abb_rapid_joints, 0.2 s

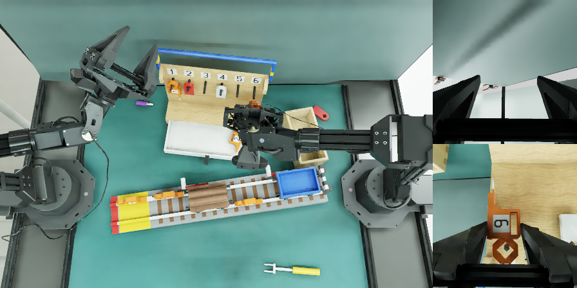R joints -9 12 9 -46 71 -77, 205 -93 169, 67 -11 -73, 14 99 -2, 36. L joints 17 -29 40 -49 -51 -68, 214 164 469, 76 -52 39, 1 61 79, 66. Camera -198 26 1035, 33 -2 -94, -1 -100 1
T_ROB_R: MoveAbsJ [-8.9,12.4,9.2,-45.9,71.1,-77.0], vmax, fine, tool0;
T_ROB_R: g_MoveTo 36.3;
T_ROB_L: MoveAbsJ [17.2,-28.7,39.8,-48.6,-51.5,-67.7], vmax, fine, tool0;
T_ROB_L: g_MoveTo 65.7;

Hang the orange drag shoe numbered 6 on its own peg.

T_ROB_R: MoveAbsJ [-10.6,11.8,7.9,-42.1,70.0,-78.8], vmax, fine, tool0;
T_ROB_R: g_MoveTo 0.1;
T_ROB_L: g_MoveTo 67.1;
